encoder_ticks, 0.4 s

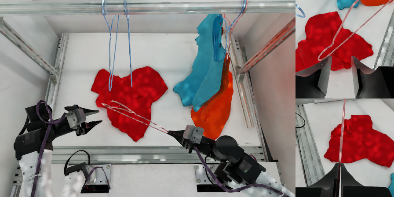R joints 50 38 35 -10 -15 -9, 156 -62 255, 41 89 -21, 91 -40 10, 4. L joints 18 57 55 -61 70 66, 220 223 257, 43 -85 -30, -90 -42 -10, 37. Camera 58 37 900, 35 -2 -94, -1 -100 1
2615,2480,2441,1935,1874,1940,4,2254,2693,2672,1356,2850,2798,37

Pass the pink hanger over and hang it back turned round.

2335,2352,2380,1824,1519,1818,0,2168,2778,2723,1229,2843,2972,36
